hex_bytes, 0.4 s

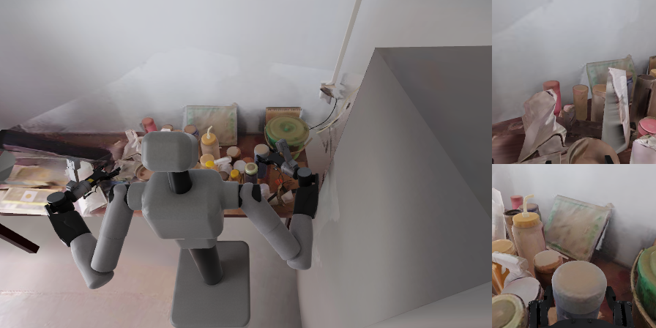R 92 941 819, -61 26 75, 77 0 64, 69. L -638 952 739, 38 26 89, 92 -2 -39, 70. Camera 1179, 0 78 62, 100 0 0

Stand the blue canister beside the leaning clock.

7E48CA82378B7F98233BB800800800800800800000
